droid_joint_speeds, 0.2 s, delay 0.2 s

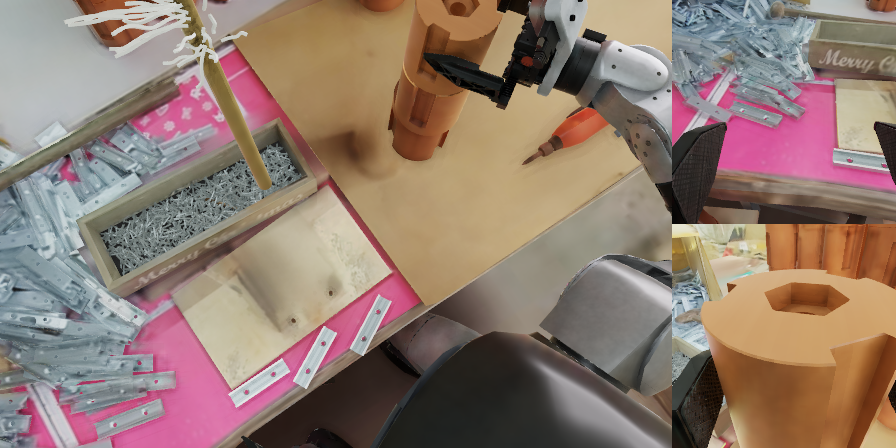R joints 26 -41 -49 -22 57 19 36, 241 -313 263, 97 23 -6, 23 -97 -1, 78. L joints 53 19 -8 -41 -7 -6 -1, 163 150 125, 95 -12 -31, -13 -99 -2, 82. Camera 119 16 756, 17 -21 -96, -79 -62 0

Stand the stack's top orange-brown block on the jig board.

[0.10, -0.23, -0.34, -0.24, 0.38, 0.39, -0.22, 0.25, 0.00, 0.00, 0.00, 0.00, 0.00, 0.00, 0.00, 0.00]
